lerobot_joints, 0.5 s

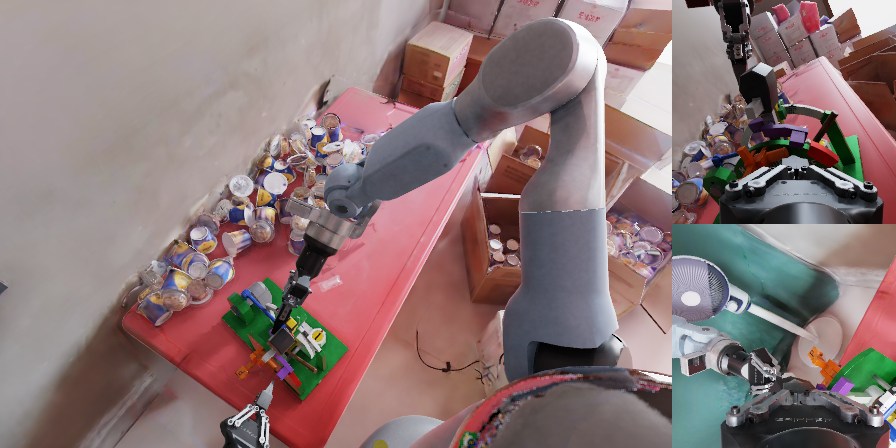R joints -95 -53 33 109 132 -16 -49, 396 -96 221, 0 82 -57, 50 -50 -71, 0. L joints -37 -36 110 -116 -32 -26 -12, 365 -31 127, 25 -93 -26, -87 -10 -48, 0. Camera 149 61 906, 34 -50 -80, -82 -57 0
{"right_j1.pos": -95.0, "right_j2.pos": -53.1, "right_j3.pos": 32.9, "right_j4.pos": 108.5, "right_j5.pos": 131.5, "right_j6.pos": -16.0, "right_j7.pos": -48.6, "right_grip.pos": 0, "left_j1.pos": -36.6, "left_j2.pos": -36.4, "left_j3.pos": 110.5, "left_j4.pos": -115.8, "left_j5.pos": -32.0, "left_j6.pos": -25.8, "left_j7.pos": -11.9, "left_grip.pos": 0}

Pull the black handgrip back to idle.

{"right_j1.pos": -95.0, "right_j2.pos": -53.1, "right_j3.pos": 32.9, "right_j4.pos": 108.5, "right_j5.pos": 131.5, "right_j6.pos": -16.0, "right_j7.pos": -48.6, "right_grip.pos": 0, "left_j1.pos": -33.7, "left_j2.pos": -38.8, "left_j3.pos": 107.2, "left_j4.pos": -115.8, "left_j5.pos": -32.6, "left_j6.pos": -22.9, "left_j7.pos": -13.1, "left_grip.pos": 0}
